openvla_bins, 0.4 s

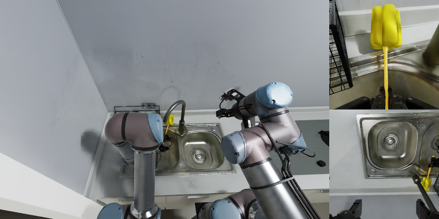R 307 32 692, 1 23 97, -100 0 1, 88. L 7 199 1130, 30 -4 95, 93 25 -28, 6. Camera 957, -1 -67 -75

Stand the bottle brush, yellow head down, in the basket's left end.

128 128 128 128 128 128 255 122 92 76 145 165 55 0
